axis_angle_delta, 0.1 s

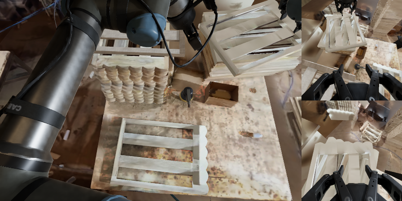R 791 -321 305, 18 -36 -92, -90 -44 0, 74. L 635 78 369, 14 -52 -84, -97 -25 0, 74. Camera 194 203 829, 40 4 -91, 5 -100 -2

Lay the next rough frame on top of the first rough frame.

right position: 0.0 0.0 0.0; rotation: -0.51 -0.67 -0.54 0.1; gripper: 7.5
left position: 7.4 -5.7 -2.2; rotation: -0.15 -0.13 0.98 5.1
